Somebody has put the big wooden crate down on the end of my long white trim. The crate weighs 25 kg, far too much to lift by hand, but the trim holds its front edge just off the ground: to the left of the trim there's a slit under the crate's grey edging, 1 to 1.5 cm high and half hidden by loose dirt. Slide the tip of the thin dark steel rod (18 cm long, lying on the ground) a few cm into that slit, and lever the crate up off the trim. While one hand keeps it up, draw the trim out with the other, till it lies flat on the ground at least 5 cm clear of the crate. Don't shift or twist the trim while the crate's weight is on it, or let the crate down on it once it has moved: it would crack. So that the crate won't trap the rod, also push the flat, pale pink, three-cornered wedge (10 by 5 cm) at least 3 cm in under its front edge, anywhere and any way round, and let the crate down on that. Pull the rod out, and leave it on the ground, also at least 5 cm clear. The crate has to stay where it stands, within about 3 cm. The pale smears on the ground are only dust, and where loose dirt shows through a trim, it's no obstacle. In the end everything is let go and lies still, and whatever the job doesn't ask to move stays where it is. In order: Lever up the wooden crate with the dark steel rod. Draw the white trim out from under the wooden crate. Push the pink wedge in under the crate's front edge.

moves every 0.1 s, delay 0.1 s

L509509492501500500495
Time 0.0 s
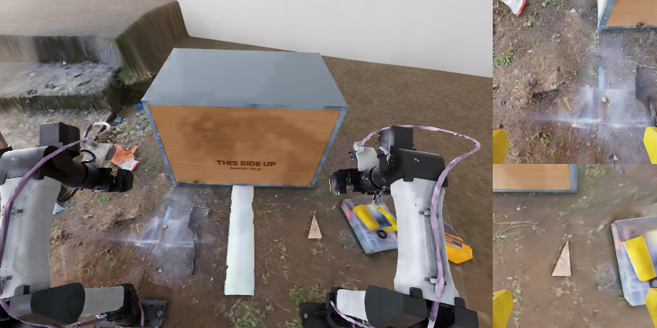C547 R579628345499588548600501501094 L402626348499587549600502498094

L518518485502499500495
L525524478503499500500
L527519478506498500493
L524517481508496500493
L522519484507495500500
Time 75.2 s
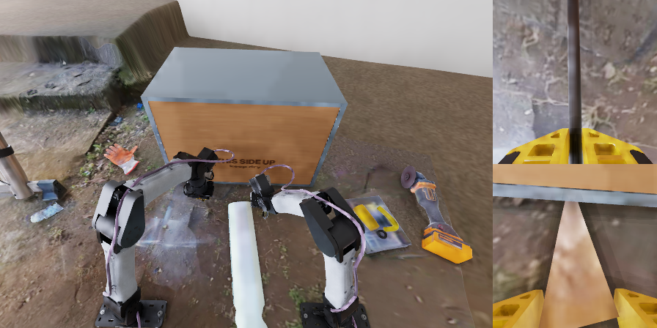C547 R518699381496580560600500506049 L458684372499599517600502492009

R502505512498498499490 L501496505
R502504512499498500490 L501496505
R502504507 L501496504
R502504507502497500490 L501496504
R501503508504497501490 L501496504
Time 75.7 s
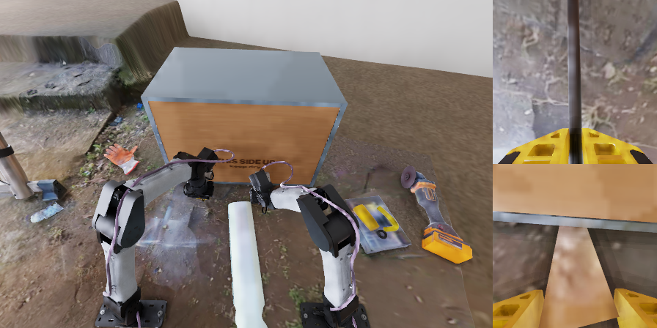C547 R518699386496580561600500507049 L458684372499599517600502492009

R500503510506498501490 L501496504
R501504510507498501490 L501496505
R502503511508499501490 L501496504
R502503513510499501490 L501496504
R502503514509499501490 L501496505
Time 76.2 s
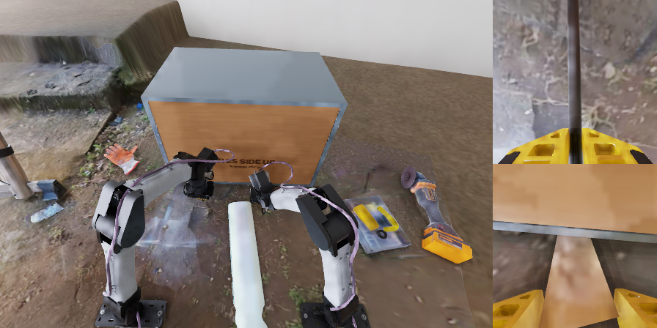C547 R517699387495577563600501508049 L458684372499599517600502492009

R502503514509499500490 L500496505
R502503513508499500490 L501496505
R502503513508499500490 L501496505
R502503513508499500490 L501496504
R502503513508499500490 L501496505
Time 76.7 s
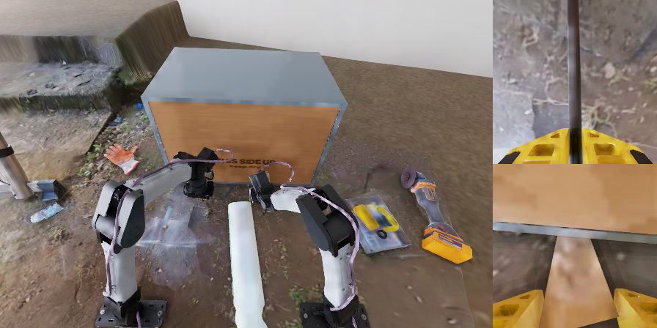C547 R517699387494576564600501508049 L458684372499599517600502492009

R502503513507499500490 L500496505
R502503513507499500490 L500496505
R502503513507499500490 L501496505
R502503513507499500490 L501496505
R502503513507499500490 L500496504
R502503513507499500490 L501496505
R502503513507499500490 L501496505
R502503513507500500490 L501496505
R502502509507500500524 L501497505504501499493
R502500505507500500524 L501498505505501499493
R504501501505500500517 L502498505506501499493
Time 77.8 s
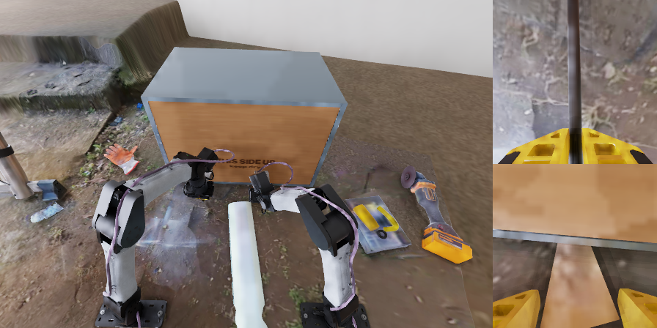C547 R517699389494574567600501508063 L458684372499599517600502492009

R505503497 L502499505508501498493
R506497488 L501503500507501499493
R505491478 L500507496506501499493
R506482469 L499510492504501500493
R506474464 L498512488503501501493
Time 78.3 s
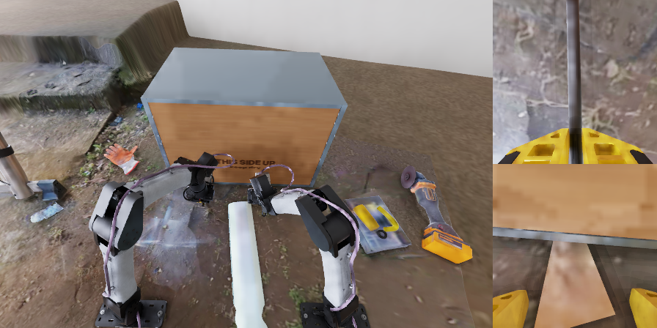C547 R517699387495572569600500508072 L458688370499598519600502492009

R511463466 L496513484
R517459467 L495518479500501502493
R523459465 L493522475497501503493
R525461463 L490526470495501505493
R525464459496500497500 L488531465492501506493
